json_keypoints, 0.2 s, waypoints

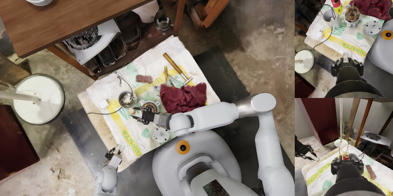R 563 143 184, 54 58 -62, 73 -68 0, 36. L 424 341 79, 20 -13 -97, -87 -47 -12, 26. Camera 541 62 1244, 4 -2 -100, -51 -86 0
{"right": {"points": [498.8, 74.1, 257.6, 542.6, 162.5, 183.7, 583.8, 124.4, 183.9]}, "left": {"points": [399.7, 356.8, 195.6, 404.0, 330.2, 76.4, 444.4, 352.1, 82.0]}}

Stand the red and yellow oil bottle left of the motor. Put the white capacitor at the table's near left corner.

{"right": {"points": [476.4, 130.3, 249.0, 528.8, 209.8, 175.3, 544.3, 197.2, 175.4]}, "left": {"points": [382.5, 366.9, 157.7, 397.1, 346.0, 40.0, 414.5, 355.5, 42.2]}}
